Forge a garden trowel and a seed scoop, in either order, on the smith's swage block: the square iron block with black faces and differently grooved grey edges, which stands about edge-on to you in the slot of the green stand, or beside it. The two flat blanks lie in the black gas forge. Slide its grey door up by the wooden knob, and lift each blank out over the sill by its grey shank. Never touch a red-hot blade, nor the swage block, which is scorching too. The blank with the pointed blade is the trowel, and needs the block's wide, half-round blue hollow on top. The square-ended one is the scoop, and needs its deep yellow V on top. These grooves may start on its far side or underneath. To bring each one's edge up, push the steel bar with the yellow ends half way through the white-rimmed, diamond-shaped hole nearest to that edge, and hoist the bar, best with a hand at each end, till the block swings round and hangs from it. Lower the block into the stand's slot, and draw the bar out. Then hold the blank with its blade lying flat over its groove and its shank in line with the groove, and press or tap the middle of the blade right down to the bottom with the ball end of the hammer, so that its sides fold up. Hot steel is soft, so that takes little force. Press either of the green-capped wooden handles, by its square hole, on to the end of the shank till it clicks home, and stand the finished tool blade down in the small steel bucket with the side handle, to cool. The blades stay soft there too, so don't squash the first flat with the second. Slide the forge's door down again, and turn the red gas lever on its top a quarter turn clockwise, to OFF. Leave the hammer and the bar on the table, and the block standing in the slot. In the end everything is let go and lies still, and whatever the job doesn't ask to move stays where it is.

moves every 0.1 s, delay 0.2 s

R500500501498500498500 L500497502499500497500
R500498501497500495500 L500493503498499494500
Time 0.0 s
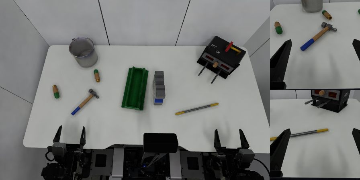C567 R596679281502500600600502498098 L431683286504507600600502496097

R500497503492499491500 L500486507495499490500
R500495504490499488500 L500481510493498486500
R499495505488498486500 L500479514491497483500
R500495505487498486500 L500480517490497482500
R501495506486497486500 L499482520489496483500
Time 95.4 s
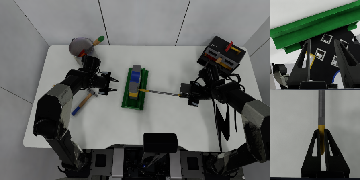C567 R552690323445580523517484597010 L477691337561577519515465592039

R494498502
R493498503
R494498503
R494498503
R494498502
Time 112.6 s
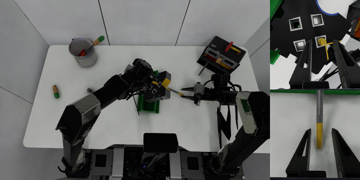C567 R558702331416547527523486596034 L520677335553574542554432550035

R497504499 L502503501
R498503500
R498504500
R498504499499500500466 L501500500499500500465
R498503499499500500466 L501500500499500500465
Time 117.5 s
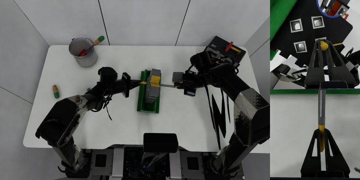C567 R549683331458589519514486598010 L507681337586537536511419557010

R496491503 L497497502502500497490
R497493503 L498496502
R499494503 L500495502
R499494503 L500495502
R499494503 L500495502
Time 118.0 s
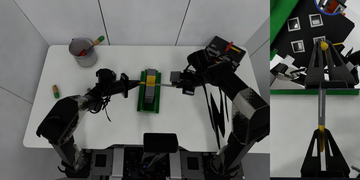C567 R548681331461590519513485598010 L506682337587533536507418557010

R498494503 L500495502
R498494503 L500496502
R499495503 L500496502
R499496502 L500496501
R499496502 L500496501
R499497501 L500496501
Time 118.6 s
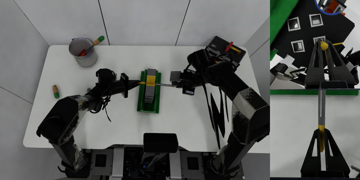C567 R548681332461590519513485598010 L506682337587533536507418557010

R499498501 L500497501
R499500500 L500499500
R500502499 L501500499
R500503498 L501502499
R500505498 L501503499
R501505498 L500503499
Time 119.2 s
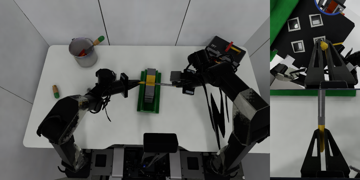C567 R548681332460589521513483598010 L505682338587532536506418557010

R501506498 L500503499
R501506497 L501503498
R500506497 L501503498
R500506497 L501503498500500500529
R501506498 L500503499500500500529
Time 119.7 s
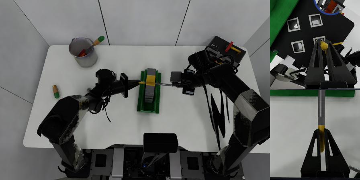C567 R548681332459589523514481597010 L505682338588531537506417556010

R501506497 L499505499499500501522
R502506497 L499508498497500502500
R502505497 L500507498
R502505498 L500505499
R501504499 L500503500
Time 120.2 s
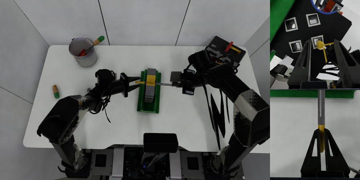C567 R548680332459588523513481597010 L506681338588530537505416554038

R501502499
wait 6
R501500499500501501491
R504500499
R506501499499501501491
R513499499 L496499500
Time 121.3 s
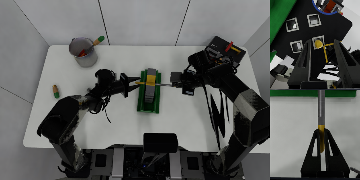C567 R548681332459589522514482597010 L505681338588530537506416555038

R519498498 L492497500
R527498497 L482495501501501501500
R531498498 L472493501503502502500
R533498497 L467494501506502506500
R533497497 L468496499509504509500
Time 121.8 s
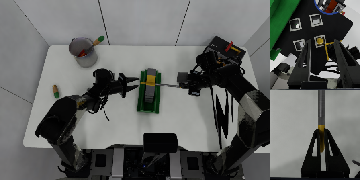C567 R556682331459589521513483598010 L502681337588532535509416554038

R533497498 L472499497511506511506
R533497498 L474500497512506511506
R532505498499502501491 L476502496511506512500
R531512498497502502491 L476503496511506512500
R525523498494502502491 L479502496510505510500
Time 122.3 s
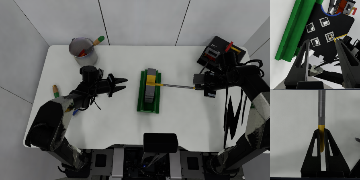C567 R571682329459589520513484598010 L488683336585542533530412536043

R521530500492502501491 L481501497509505509500
R516532500491501501491 L484501497508504508500
R513533501492501502491 L483501498508504509500
R511535501493501502491 L481503497510505510500
R508528500495501501491 L484501499507503507500
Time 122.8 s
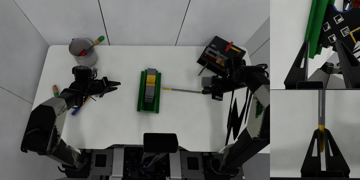C567 R582694327458590511515495599010 L479685334580551532549414516043

R505521500 L482502498508503508500
R502517500 L479504497511506512500
R501511501 L475504496512506513500
R501506500 L475504496512506513500
L475504495512505513500
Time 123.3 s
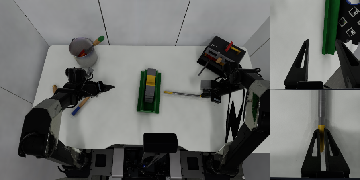C567 R585706327457590506515501599010 L470688332573559534565424495043

L476505495511505512500
L476505494511506512500
L475506495511506513500
L475506494512506513500
L476506494512505513500
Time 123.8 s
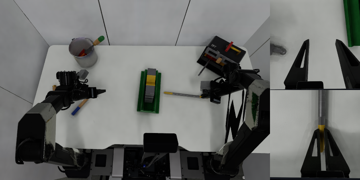C567 R585707327457590506515501599010 L458691331563567539578445470043

L476506494512505513500
L476504495512506512500
L476504496511505512500
L479504496510504511500
L485503497508503508500
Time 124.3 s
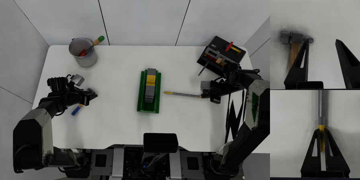C567 R585707327457590506515501599010 L447694328553571547582472450043

L487502497506502506500
L488502498506502505500
L489502498505502504500
L491502498504502504500
L493501499504501503500
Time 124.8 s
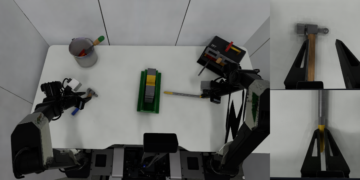C567 R585707327457590506515501599010 L440696327547571552581490442043

L493500499504501503500
L492501499504502504500
L494500499503501503500
L497500500
hold
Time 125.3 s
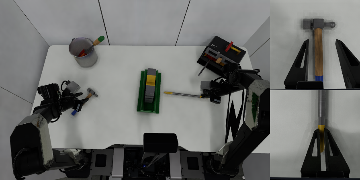C567 R585707327457590506515501599010 L436697326544571555579499439043

hold
hold
R500500500499500500526
R500500500499500500526
R500500500500500500520
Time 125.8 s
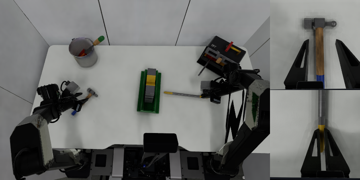C567 R585707327456590506515501599012 L436697326544571556579499439043

hold
hold
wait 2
R500494500
R500488500
R492481502501500503540
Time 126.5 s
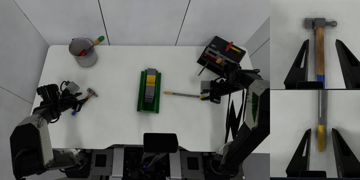C567 R585706327456590506515501599034 L436697326544571556579500439043

R484477503501499506540
R472482504502499510539
R463490505503499512520
R467496503502498510509
R467500500501498511500
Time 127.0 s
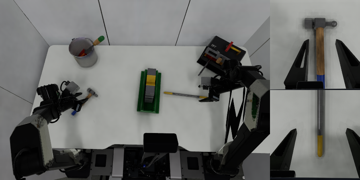C567 R578699329447584507516502599082 L436697326544571556579500439043

R464502502501499513500
R463503501501498512500
R462503501502498512500
R461503501501498513500
R463504500501498512500
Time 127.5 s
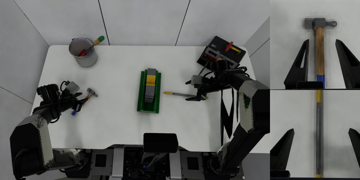C567 R561698332430571510515501599087 L436697326544571556579500439043

R463506500501498510500
R464507500500498509500
R467507499500498508500
R481505498500498504500
R484505497
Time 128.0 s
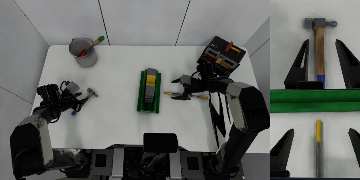C567 R544699334418556511514500599087 L436697326544571556579500439043

R483505499
R482506499
R486506498499499501500
R488504499
R491504498
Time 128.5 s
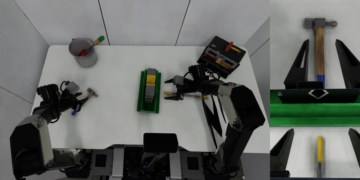C567 R536701335416553510513501599087 L436697326544571556579500439043

R491504498
R492504499
R491504499
R491504499
R494503499
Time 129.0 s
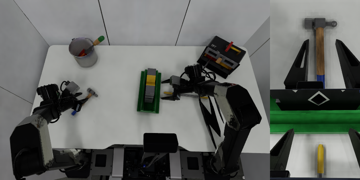C567 R533702335415552510513501599087 L436697326544571556579500439043

R497501498
R498501499
hold
R498500499
R499501499
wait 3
R498501499
R497501500
R493502500
